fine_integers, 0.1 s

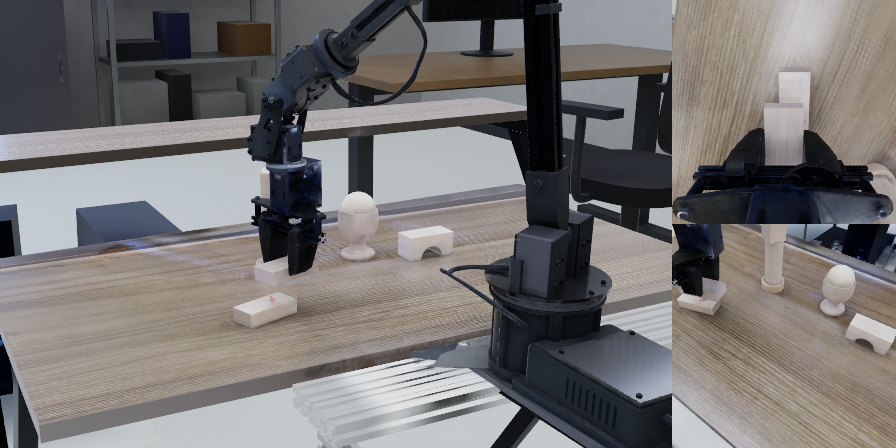R 241 126 59, 0 -1 -100, 96 29 0, 29. Camera -542 491 345, 85 -45 -28, -47 -88 0
24122,12621,5946,18712,25184,-141,2862

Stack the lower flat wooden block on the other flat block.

24260,14354,5151,18771,25216,-38,1800
